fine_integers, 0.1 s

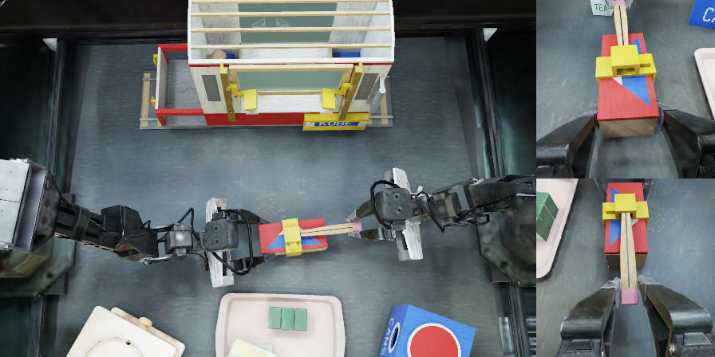R 7 -135 75, -8 80 -60, 100 9 -1, 15. L -6 18 34, 7 -92 -39, -100 -8 0, 52. Camera -147 20 976, 26 -1 -96, -2 -100 0
683,-13471,7521,-15762,-17236,-7820,1512,-646,1761,3390,15673,-14514,10399,5164

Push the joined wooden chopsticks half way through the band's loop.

709,-14886,7742,-15814,-17171,-7809,0,-646,1761,3389,15656,-14543,10402,1017
